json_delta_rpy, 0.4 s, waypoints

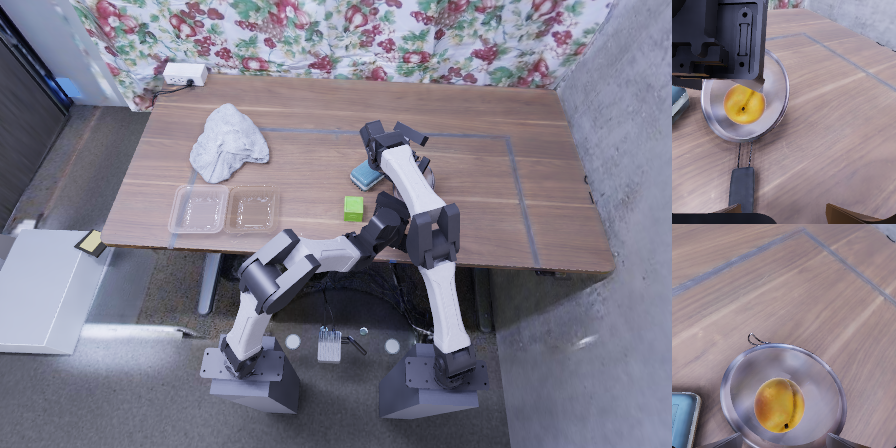R 501 -159 97, 40 -61 -68, -70 -68 20, 73. L 365 -145 58, 70 -57 -43, -58 -80 12, 73. Camera -140 24 981, 49 1 -87, 4 -100 1

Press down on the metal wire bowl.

{"right": {"position": {"x": 7.7, "y": -4.2, "z": -34.9}, "rotation": {"roll": 0.3, "pitch": 3.8, "yaw": 0.6}}, "left": {"position": {"x": -3.5, "y": 8.8, "z": -32.7}, "rotation": {"roll": 0.0, "pitch": 0.0, "yaw": 0.5}}}
